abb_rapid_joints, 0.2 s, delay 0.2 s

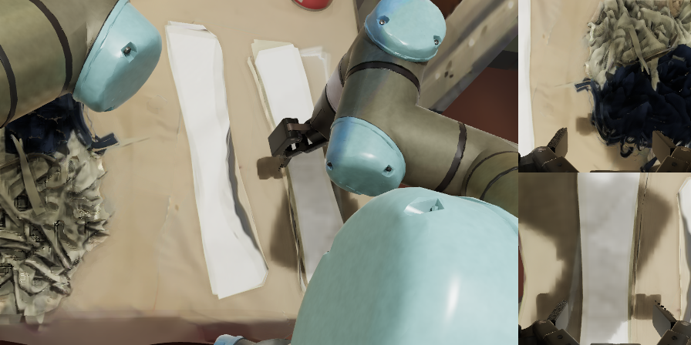R joints 68 -92 138 -136 -90 -27, 380 -309 42, 0 0 -100, -10 99 0, 88. L joints 45 -82 104 -113 -90 -51, 460 22 168, 0 0 -100, -10 99 0, 87. Camera 3 2 858, 39 -25 -89, -10 -97 23
T_ROB_R: MoveAbsJ [68.2,-92.4,138.0,-136.5,-90.1,-27.2], vmax, fine, tool0;
T_ROB_R: g_MoveTo 87.6;
T_ROB_L: MoveAbsJ [44.8,-82.2,104.5,-112.9,-90.4,-50.6], vmax, fine, tool0;
T_ROB_L: g_MoveTo 87.4;

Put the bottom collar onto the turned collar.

T_ROB_R: MoveAbsJ [68.7,-90.2,138.7,-138.9,-90.8,-26.7], vmax, fine, tool0;
T_ROB_L: g_MoveTo 87.6;
